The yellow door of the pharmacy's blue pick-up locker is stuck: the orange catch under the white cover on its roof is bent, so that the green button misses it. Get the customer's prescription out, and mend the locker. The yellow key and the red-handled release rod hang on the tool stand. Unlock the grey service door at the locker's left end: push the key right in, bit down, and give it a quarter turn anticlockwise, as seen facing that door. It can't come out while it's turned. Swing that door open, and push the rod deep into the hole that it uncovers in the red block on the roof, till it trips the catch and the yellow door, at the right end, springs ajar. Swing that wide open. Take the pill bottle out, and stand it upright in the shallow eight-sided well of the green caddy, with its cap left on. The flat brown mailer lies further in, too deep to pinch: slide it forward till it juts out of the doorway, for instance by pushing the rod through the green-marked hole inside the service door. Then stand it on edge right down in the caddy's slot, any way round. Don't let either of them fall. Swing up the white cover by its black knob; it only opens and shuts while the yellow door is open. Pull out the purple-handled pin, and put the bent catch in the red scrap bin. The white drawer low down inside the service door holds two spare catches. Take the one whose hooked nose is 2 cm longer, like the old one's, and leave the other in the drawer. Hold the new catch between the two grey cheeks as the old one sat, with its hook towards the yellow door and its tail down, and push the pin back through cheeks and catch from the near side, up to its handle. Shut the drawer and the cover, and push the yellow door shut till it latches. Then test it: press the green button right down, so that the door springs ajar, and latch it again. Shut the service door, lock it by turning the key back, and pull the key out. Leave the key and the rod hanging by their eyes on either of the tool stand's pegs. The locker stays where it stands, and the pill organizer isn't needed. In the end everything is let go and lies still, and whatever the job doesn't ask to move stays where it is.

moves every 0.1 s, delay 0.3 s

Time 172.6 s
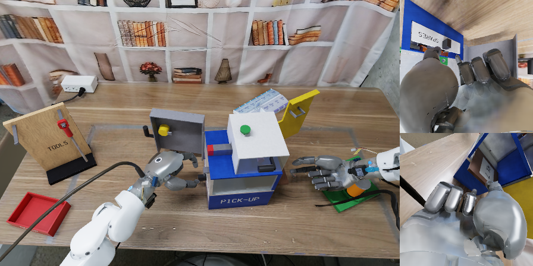C551 R574668350400509501491400500031e633601256 L497672349557581516492486599040e416632228

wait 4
L505507501499500500491
L509512502499500500491
L509510502
L507508502
L506507503
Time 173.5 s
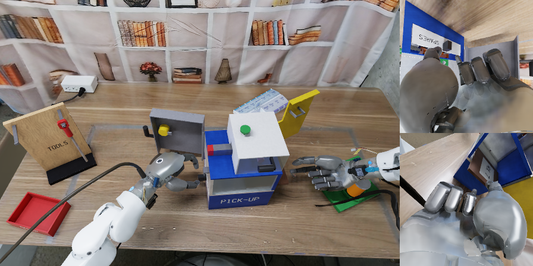C551 R574668350400509501491400500031e633601256 L499675349556581515493487599033e417632229

L506507502
L504504501
L504503501
L504504502
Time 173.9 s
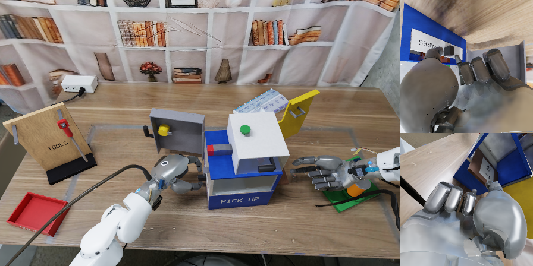C551 R574668350400509501491400500032e633601256 L501679349557581515493487599033e419634230

L505505502
L504505502
L503502501
hold
